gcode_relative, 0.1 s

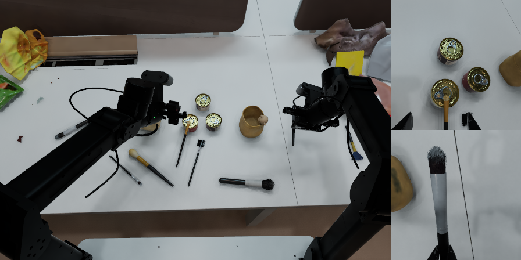R 380 -295 96, 13 28 -95, -13 -94 -30, 7. L 408 70 167, 58 -46 -67, -36 -89 29, 41. Camera -10 7 849, 45 0 -89, -1 -100 0

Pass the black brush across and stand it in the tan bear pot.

T1 G91 G1 X-1.1 Y7.7 Z3.4 A1.7 B-1.6 C3.2 S0.0
T2 G91 G1 X-1.8 Y-12.4 Z1.1 A-1.3 B0.7 C-0.6 S42.6
